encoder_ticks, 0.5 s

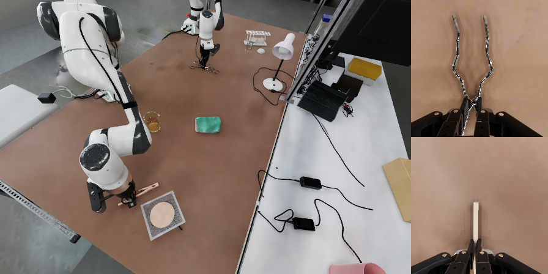R joints -35 45 -10 -90 10 133 75, 509 -1012 16, -1 0 -100, -83 56 1, 6. L joints -56 35 -2 -109 2 143 -58, 339 6 15, 0 0 -100, -2 -100 0, 16. Camera 825 -1092 760, -20 55 -81, 90 43 7
1647,2563,1931,1028,2160,3566,2899,6,1408,2444,2030,806,2072,3680,1388,16

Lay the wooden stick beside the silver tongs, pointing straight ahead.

1650,2521,1926,1022,2151,3529,2903,0,1408,2443,2028,807,2074,3679,1385,42
